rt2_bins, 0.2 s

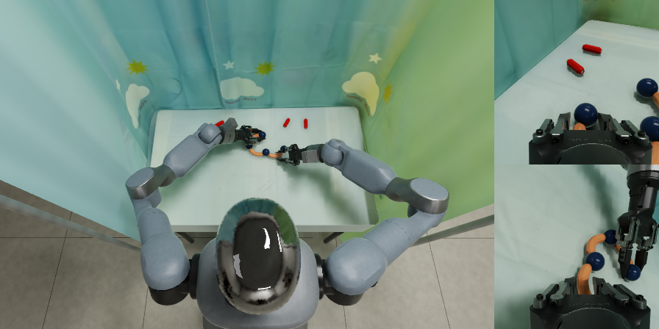R 528 -102 29, 28 67 -69, 85 15 50, 26. L 644 -36 13, 32 -75 -58, -92 -40 1, 41. Camera -33 7 1215, 40 2 -92, 1 -100 -2

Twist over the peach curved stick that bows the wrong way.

0 138 132 136 137 154 132 190 127 133 128 134 130 127 155
